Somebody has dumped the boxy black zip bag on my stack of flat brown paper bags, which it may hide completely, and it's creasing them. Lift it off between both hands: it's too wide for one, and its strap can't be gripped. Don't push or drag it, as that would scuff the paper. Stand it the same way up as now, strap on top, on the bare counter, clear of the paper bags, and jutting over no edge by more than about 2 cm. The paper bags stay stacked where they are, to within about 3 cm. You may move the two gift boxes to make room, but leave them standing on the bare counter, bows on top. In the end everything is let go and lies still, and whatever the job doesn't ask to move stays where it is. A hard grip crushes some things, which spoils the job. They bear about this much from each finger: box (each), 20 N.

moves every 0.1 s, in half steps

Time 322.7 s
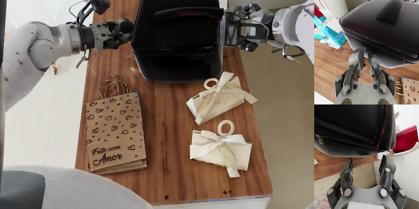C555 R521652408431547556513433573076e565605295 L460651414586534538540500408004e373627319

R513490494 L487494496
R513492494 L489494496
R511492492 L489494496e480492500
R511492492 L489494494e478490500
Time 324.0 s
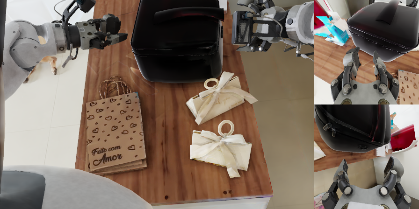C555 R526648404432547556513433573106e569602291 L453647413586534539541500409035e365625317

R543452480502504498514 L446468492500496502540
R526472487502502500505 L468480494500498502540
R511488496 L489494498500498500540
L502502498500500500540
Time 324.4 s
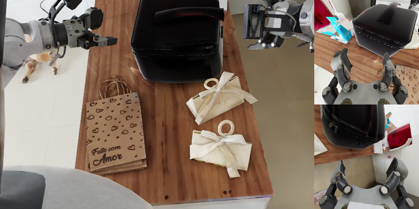C555 R532642401433547557514432572120e572600287 L447643412585535540543501410096e359624315

L500502500500500500531
L500500500500500500517
L500500500500500500505
hold
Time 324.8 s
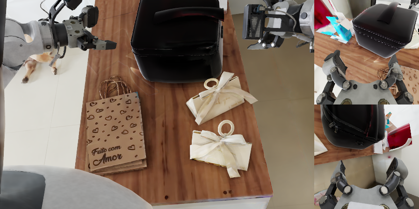C555 R532642401433547557514432572120e572600287 L447643412585535540543501410120e359624315

hold
hold
hold
hold
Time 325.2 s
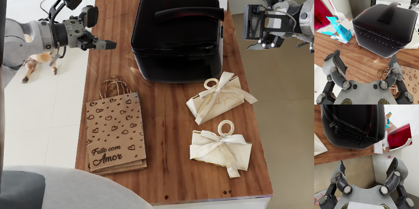C555 R532642401433547557514432572120e572600287 L447643412585535540543501410120e359624315

hold
hold
hold
hold
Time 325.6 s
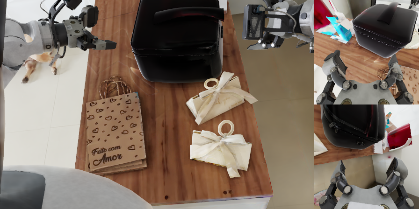C555 R532642401433547557514432572120e572600287 L447643412585535540543501410120e359624315

hold
hold
hold
hold
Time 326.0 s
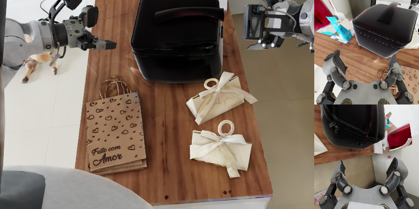C555 R532642401433547557514432572120e572600287 L447643412585535540543501410120e359624315

done
